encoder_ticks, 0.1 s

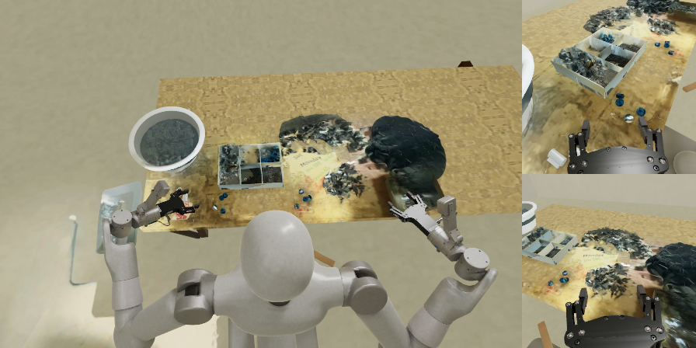R joints -43 31 89 -126 45 50 72, 256 -422 243, 87 39 -29, 41 -91 0, 71. L joints 21 50 -36 -112 -32 35 -72, 361 295 108, 50 -74 -45, -81 -58 6, 71. Camera -95 45 1158, 46 -2 -89, -5 -100 -1
1562,2395,3065,618,2559,2618,2869,71,2286,2621,1634,775,1685,2443,1224,71

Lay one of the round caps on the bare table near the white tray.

1562,2395,3065,618,2559,2618,2869,71,2168,2690,1784,829,1683,2402,1218,71
